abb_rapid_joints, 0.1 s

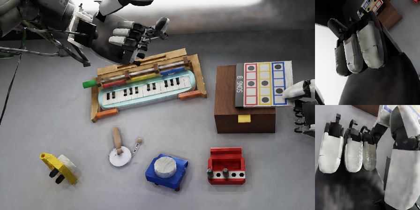R joints -55 -75 123 83 -56 -3, 502 -235 76, 67 74 0, -1 0 100, 5, tips 40 89 65, 42 58 71, 22 76 5, 36 77 -8, 48 76 -26. L joints 6 -83 106 -53 66 -30, 527 -2 288, 55 -80 24, -15 -38 -91, 34, tips 37 -96 65, 37 -36 68, 23 -70 6, 37 -68 -8, 51 -65 -21. Camera 6 -211 719, 56 29 -77, 20 -96 -22
T_ROB_R: MoveAbsJ [-55.0,-74.5,122.8,82.5,-56.0,-3.0], vmax, fine, tool0;
T_ROB_R: g_MoveTo 5.2;
T_ROB_R: Set_thumb [39.8,88.6,65.0];
T_ROB_R: Set_index [41.6,58.1,70.9];
T_ROB_R: Set_middle [22.4,76.3,5.4];
T_ROB_R: Set_ring [35.6,77.0,-7.9];
T_ROB_R: Set_little [47.9,75.8,-25.9];
T_ROB_L: MoveAbsJ [6.1,-83.4,106.2,-53.1,65.8,-29.7], vmax, fine, tool0;
T_ROB_L: g_MoveTo 33.6;
T_ROB_L: Set_thumb [36.9,-96.3,65.4];
T_ROB_L: Set_index [36.9,-36.1,67.8];
T_ROB_L: Set_middle [23.1,-69.9,5.6];
T_ROB_L: Set_ring [37.4,-68.1,-8.4];
T_ROB_L: Set_little [50.8,-65.4,-21.2];

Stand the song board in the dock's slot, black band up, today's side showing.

T_ROB_R: MoveAbsJ [-53.4,-72.0,120.2,80.6,-55.9,-1.5], vmax, fine, tool0;
T_ROB_R: g_MoveTo 0.0;
T_ROB_L: MoveAbsJ [6.0,-85.0,110.5,-52.9,66.2,-19.6], vmax, fine, tool0;
T_ROB_L: g_MoveTo 32.2;
T_ROB_L: Set_thumb [36.9,-95.9,65.4];
T_ROB_L: Set_index [36.9,-36.8,67.6];
